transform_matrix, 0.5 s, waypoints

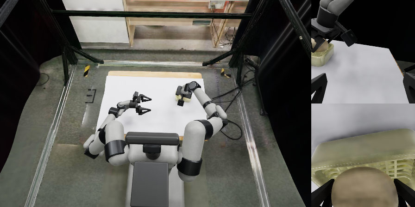R 541 -197 44, 29 -11 -95, 30 96 -2, 66. L 397 51 134, 0 -100 -1, -98 0 17, 89. Camera -193 -22 1206, 49 3 -87, 4 -100 -1
right matrix: -0.912 0.295 0.286 0.541 0.274 0.955 -0.111 -0.197 -0.306 -0.023 -0.952 0.044; gripper: 0.066
left matrix: 0.174 -0.985 0.001 0.397 -0.006 -0.003 -1.000 0.051 0.985 0.174 -0.006 0.134; gripper: 0.089

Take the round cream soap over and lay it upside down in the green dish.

right matrix: -0.907 0.301 0.296 0.542 0.287 0.954 -0.093 -0.195 -0.310 0.001 -0.951 0.043; gripper: 0.025
left matrix: 0.176 -0.984 0.003 0.397 -0.011 -0.005 -1.000 0.051 0.984 0.176 -0.012 0.134; gripper: 0.090
